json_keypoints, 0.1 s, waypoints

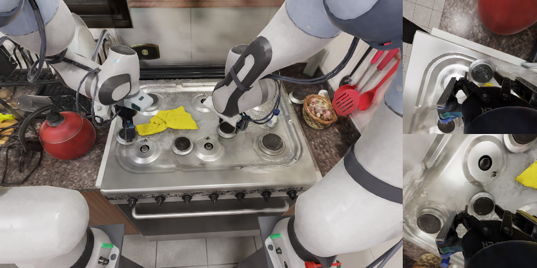R 430 -158 33, -1 -1 -100, 71 71 -1, 77. L 415 243 27, -12 19 -97, 94 34 -5, 78. Camera -107 2 719, 59 -5 -80, -6 -100 3
{"right": {"points": [431.3, -157.1, 152.6, 395.8, -192.4, 33.2, 464.5, -123.3, 32.1]}, "left": {"points": [429.4, 220.3, 143.6, 460.8, 259.9, 24.2, 368.8, 226.4, 29.2]}}

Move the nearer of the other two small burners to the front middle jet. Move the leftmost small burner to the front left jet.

{"right": {"points": [436.2, -154.2, 136.6, 401.8, -188.8, 16.6, 470.9, -119.6, 16.7]}, "left": {"points": [428.8, 219.2, 135.3, 462.8, 261.7, 17.7, 371.0, 228.4, 19.7]}}
